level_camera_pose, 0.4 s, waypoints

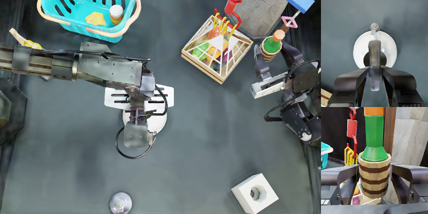R 253 640 337, -33 -2 94, 94 -15 32, 40. L -42 729 224, 1 100 2, -100 1 1, 14. Camera 848, 0 96 29, 100 0 0
R563660334467498594594485532040 L490682306501600502400501501014

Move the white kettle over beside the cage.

R564660334468498595594484531000 L489682305500600501400500502000
